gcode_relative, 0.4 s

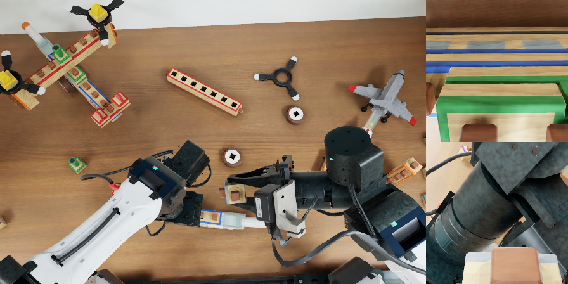R 162 -15 331, 9 95 -31, 85 9 52, 31. L 170 109 113, -2 2 -100, -16 -99 -1, 84. Camera 30 27 893, 36 -1 -93, -5 -100 -1

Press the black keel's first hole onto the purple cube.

T1 G91 G1 X0.0 Y0.0 Z0.0 A0.0 B0.0 C0.0 S0.0
T2 G91 G1 X3.3 Y-3.2 Z-16.2 A-0.9 B-0.9 C-0.3 S85.0
